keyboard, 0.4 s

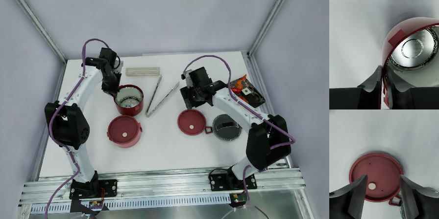R 124 764 442, -23 86 45, 90 0 44, 54. L -249 756 491, 2 96 29, 99 3 -14, 9. Camera 876, -1 88 47, 100 1 0

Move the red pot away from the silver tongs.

L> d34 r81 s15 i5 q1 l1 x9
